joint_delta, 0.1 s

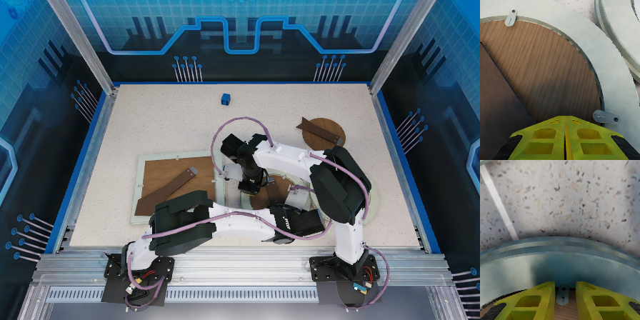R joints 46 115 84 -58 1 -27, 251 -31 33, 1 -1 -100, 97 -25 1, 15. L joints -76 124 85 -24 -36 -49, 180 -158 36, 64 -26 -72, -38 -93 0, 0. Camera -108 4 844, 50 0 -87, 0 -100 0

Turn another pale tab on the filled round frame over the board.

R507458525426492498510 L506495515473505504500
